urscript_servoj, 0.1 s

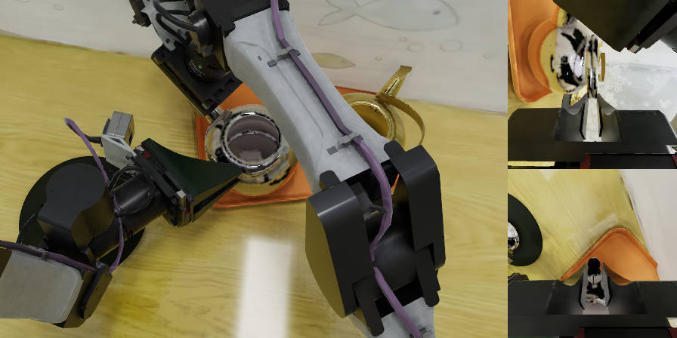R joints 32 143 132 -58 -16 -20, 443 82 71, 17 42 -89, 83 -55 -10, 24. L joints -14 103 19 72 28 -85, 327 32 102, 72 -67 -19, 15 -11 98, 14. Camera 100 -23 699, 37 4 -93, 10 -100 0
servoj([0.5507, 2.4913, 2.3074, -1.0045, -0.2714, -0.3557]) # right
rq_move(185) # right
servoj([-0.2518, 1.7986, 0.3292, 1.2562, 0.4957, -1.4906]) # left
rq_move(213) # left

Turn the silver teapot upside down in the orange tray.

servoj([0.5479, 2.4908, 2.3860, -1.0935, -0.2691, -0.3441]) # right
rq_move(255) # right
servoj([-0.2445, 1.6709, 0.3393, 1.1183, 0.5160, -1.4787]) # left
rq_move(255) # left
